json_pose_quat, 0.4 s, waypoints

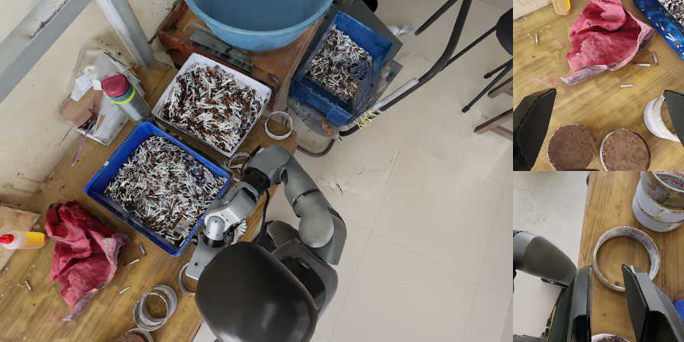R 139 81 100, -26 67 -69, 93 36 1, 21. L 214 365 205, 71 -34 -62, -39 -92 5, 82. Camera 92 -36 794, 16 -20 -97, -75 -66 1
{"right": {"position": [0.139, 0.081, 0.100], "rotation": [0.321, -0.520, -0.759, -0.224], "gripper": 0.021}, "left": {"position": [0.214, 0.365, 0.205], "rotation": [0.108, 0.883, -0.171, 0.424], "gripper": 0.082}}

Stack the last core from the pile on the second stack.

{"right": {"position": [0.197, 0.037, 0.109], "rotation": [0.277, -0.673, -0.611, -0.310], "gripper": 0.022}, "left": {"position": [0.215, 0.364, 0.205], "rotation": [0.108, 0.883, -0.172, 0.424]}}
